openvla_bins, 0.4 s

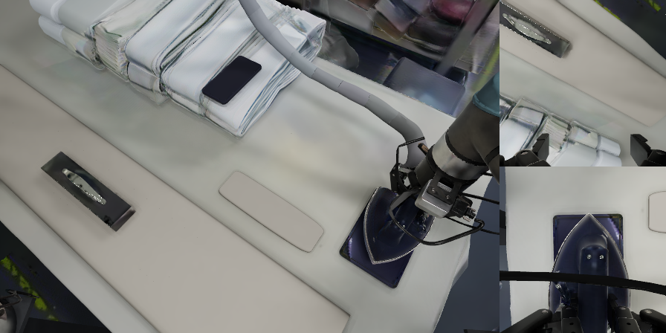R 319 79 600, 4 52 85, -79 -51 35, 32. L -598 -200 449, 6 3 100, -100 -4 6, 88. Camera 686, -4 -52 -85

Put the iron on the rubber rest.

128 134 137 128 128 128 0 128 128 128 128 128 128 255
